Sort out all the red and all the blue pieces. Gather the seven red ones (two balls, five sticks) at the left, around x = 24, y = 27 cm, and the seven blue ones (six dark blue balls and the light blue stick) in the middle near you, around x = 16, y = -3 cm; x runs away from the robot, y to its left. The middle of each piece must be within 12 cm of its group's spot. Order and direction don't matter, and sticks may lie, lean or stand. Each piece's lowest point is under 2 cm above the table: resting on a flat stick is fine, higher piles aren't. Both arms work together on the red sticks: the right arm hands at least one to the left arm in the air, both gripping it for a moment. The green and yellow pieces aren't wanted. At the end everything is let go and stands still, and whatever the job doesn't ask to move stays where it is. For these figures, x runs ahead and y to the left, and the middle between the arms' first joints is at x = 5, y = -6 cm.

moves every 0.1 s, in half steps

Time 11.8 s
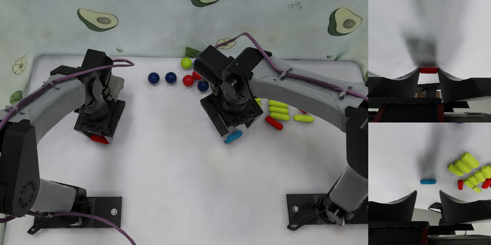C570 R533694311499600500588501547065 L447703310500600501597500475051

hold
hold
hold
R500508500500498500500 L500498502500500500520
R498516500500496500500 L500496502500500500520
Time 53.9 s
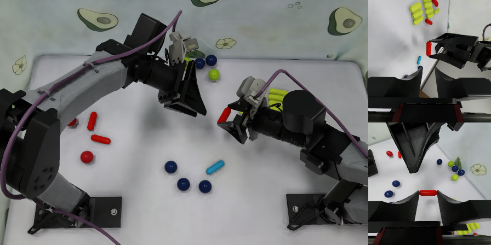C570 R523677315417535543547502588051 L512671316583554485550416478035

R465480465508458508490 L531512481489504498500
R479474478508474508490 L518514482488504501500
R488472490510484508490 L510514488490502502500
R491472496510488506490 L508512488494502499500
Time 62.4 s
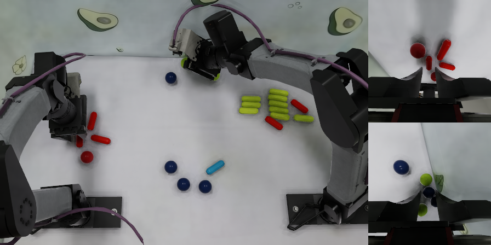C570 R510700363443573537527474593042 L432699309499600510600500509036

R493494504 L501462512
R495492505 L501464512
R497494507504502501460 L501462512508500500500
R497494507504502501460 L500462510508502500500
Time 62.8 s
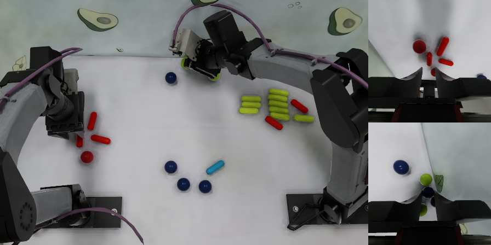C570 R510700363443573537527474593033 L432695310499600509600500509036

R499494506504502501468 L500462510506502501500
R499494506504502501468 L500464510
R499466504507500505468 L505468513506500501500
R497438503512500508490 L509470514508500500500
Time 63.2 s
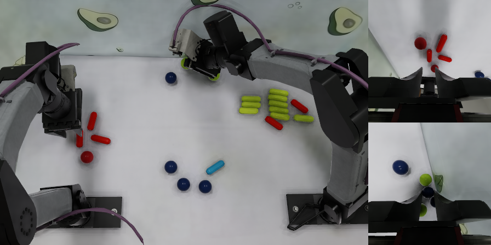C570 R510700363443573538527473592033 L432691310499599510600500509036

R499436496512500508490 L527472531516506500500
R500434492512500508490 L545474545524510499500
R492402492512500510490 L576472565536516498500
R484374491512500510490 L595470577542520497500
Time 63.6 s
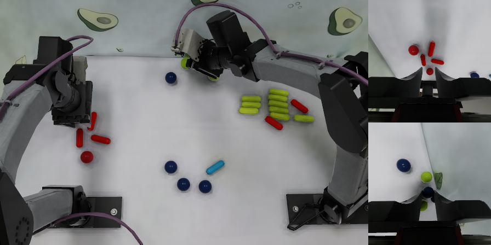C570 R511697360443573538527473592033 L440688317501597523600499499036

R483376459508500508490 L611468582546522496511
R480380439505500511490 L615470581546522494511
R478404400500502516490 L611478575544522494506
R480438367492502518490 L608488568539524493500
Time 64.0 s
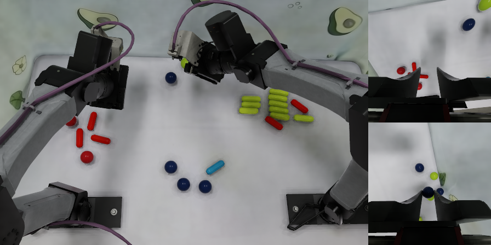C570 R509685348441572536525474593033 L460684331511586549598498481046

R480468340484502518490 L605502565536524494500
R479476333482504518490 L601516559532526495500
R480478330480508519490 L601522555530528495500
R480480330480510521490 L598528554530530495500
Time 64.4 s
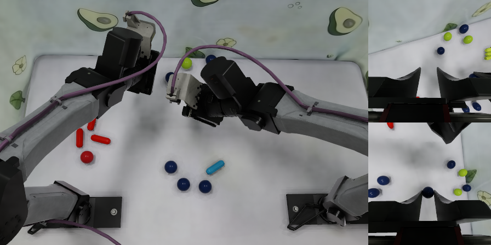C570 R506686318436573526523485596033 L479681346526569567594497466046

R482486338478512521490 L591528549528530496500
R486492345478512519490 L585532540524530497500
R491516385480514513490 L564538522514524499500
R495538421483516508490 L546542506506520501500
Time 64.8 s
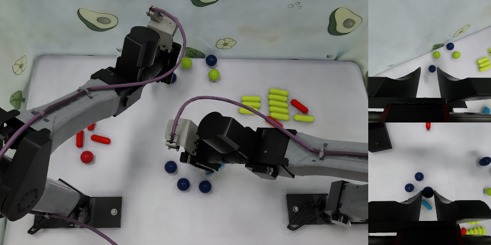C570 R503689292432571518522497598033 L491681356537555575590500456046

R500550465491516504490 L527550494498514502500
R503558485494512501490 L518558488497512503500
R503546497496510499490 L513558483493510504500
R504528499498506498490 L510554479493508504500
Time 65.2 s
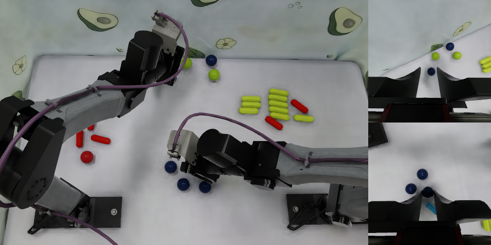C570 R503698289432571518526500596033 L493686357539554574588500453046

R498504500 L508538482495508503500
R496494501 L508528482495506503500
R498494500 L509526484495506503500
R498494500 L509526484495506503500
R498494500 L509526484495506503500
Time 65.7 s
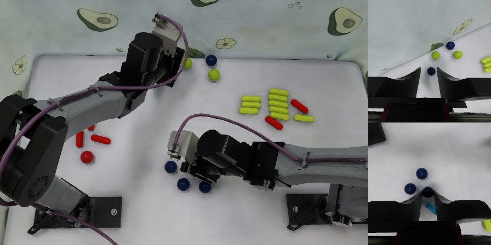C570 R504699289433571519527500596033 L493687357539554574588500453046

R496494499 L509526484495506503500
R496494499 L507522486494506501500
R498494498 L504514491
R498496500 L503504495
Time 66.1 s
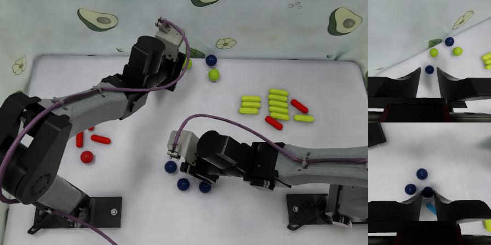C570 R503699289432571519528500596033 L494690355541557572587500451046

R498496500
R498496500
hold
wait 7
R500496500500500500514 L500508502
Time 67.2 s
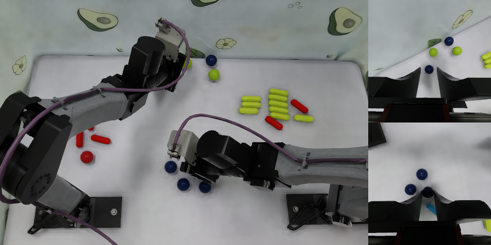C570 R503699289432571519528500596033 L494690355541556572587500450046

R498494500500500502512 L500516502
R498494500500500502511 L500544500
R498496500 L499568496
R494488501 L497566495
